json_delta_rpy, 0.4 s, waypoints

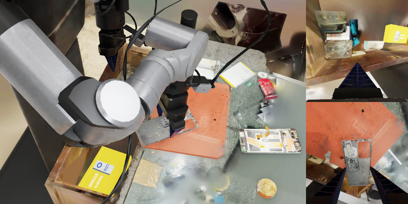R 278 -43 48, 0 -1 -100, 64 -77 1, 73. L 40 176 -38, 13 -26 -96, -4 -96 26, 0. Camera 412 -604 869, -18 59 -78, 96 29 0

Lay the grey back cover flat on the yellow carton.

{"right": {"position": {"x": -79.0, "y": -47.5, "z": -0.7}, "rotation": {"roll": 0.0, "pitch": 0.3, "yaw": 27.6}, "grip": 0.61}, "left": {"position": {"x": 0.1, "y": -0.2, "z": 0.2}}}
